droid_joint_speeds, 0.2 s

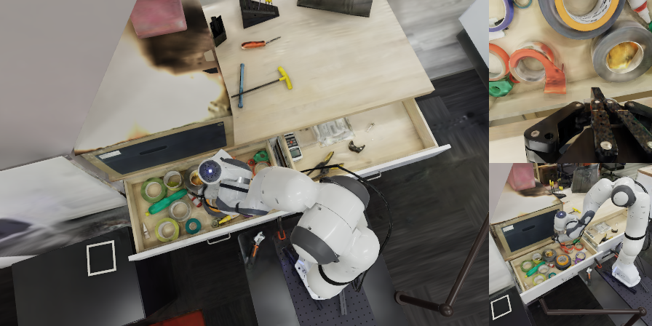R joints 27 12 8 -135 -30 156 73, 464 308 45, 26 -3 -97, 24 97 4, 0. Camera 115 285 1269, 27 -9 -96, -29 -96 0

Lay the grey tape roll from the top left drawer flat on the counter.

[-0.03, 0.20, 0.05, 0.16, 0.10, -0.05, -0.12, 0.55]
